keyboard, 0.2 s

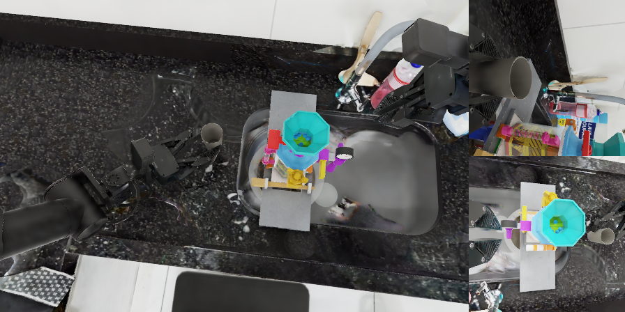R 269 576 262, -34 94 4, 11 0 99, 10. L -56 807 300, 81 26 53, 55 -2 -84, 46. Camera 884, 0 95 31, 100 0 0

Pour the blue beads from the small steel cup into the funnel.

R> x1 L> a1 f8 w1 i1 x18
